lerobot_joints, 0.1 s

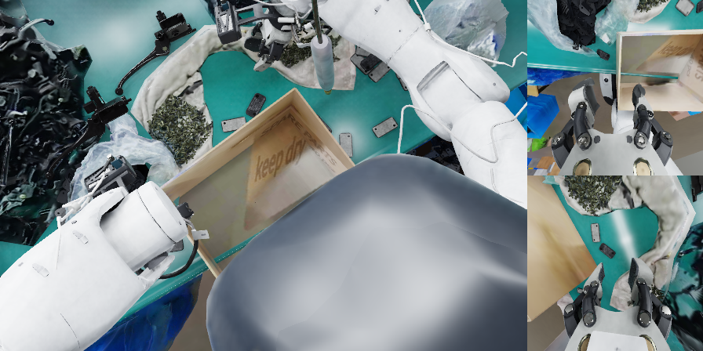R joints -36 -59 58 -61 -22 -48 87, 503 -223 115, 2 50 -86, 85 -46 -24, 45. L joints -53 -71 49 -122 -92 41 -13, 317 106 237, 11 -1 -99, -2 -100 1, 62. Camera 179 12 1025, 14 -11 -99, -61 -79 0
{"right_j1.pos": -36.4, "right_j2.pos": -58.6, "right_j3.pos": 57.8, "right_j4.pos": -61.4, "right_j5.pos": -21.5, "right_j6.pos": -48.4, "right_j7.pos": 87.3, "right_grip.pos": 37, "left_j1.pos": -52.8, "left_j2.pos": -70.6, "left_j3.pos": 49.4, "left_j4.pos": -122.1, "left_j5.pos": -91.6, "left_j6.pos": 40.8, "left_j7.pos": -13.1, "left_grip.pos": 51}

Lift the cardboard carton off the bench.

{"right_j1.pos": -32.3, "right_j2.pos": -64.0, "right_j3.pos": 48.5, "right_j4.pos": -52.4, "right_j5.pos": -22.7, "right_j6.pos": -51.1, "right_j7.pos": 82.9, "right_grip.pos": 37, "left_j1.pos": -51.0, "left_j2.pos": -73.1, "left_j3.pos": 47.6, "left_j4.pos": -123.9, "left_j5.pos": -96.9, "left_j6.pos": 41.2, "left_j7.pos": -8.5, "left_grip.pos": 50}
